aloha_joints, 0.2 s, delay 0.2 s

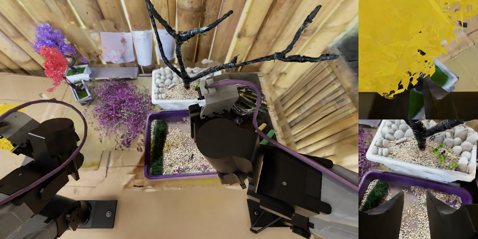R joints 65 72 47 -2 46 20, 250 -43 192, 91 25 -32, 27 -96 1, 30. L joints -14 46 15 -7 -73 -30, 203 421 118, 46 87 -18, 87 -48 -12, 15. Camera 66 6 547, 42 0 -91, -1 -100 -1
[-0.248, 0.807, 0.261, -0.123, -1.281, -0.531, 0.18, 1.133, 1.258, 0.812, -0.032, 0.808, 0.353, 0.35]

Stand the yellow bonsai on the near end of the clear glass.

[-0.256, 0.854, 0.200, -0.020, -1.315, -0.538, 0.00, 1.133, 1.258, 0.812, -0.032, 0.808, 0.353, 0.36]
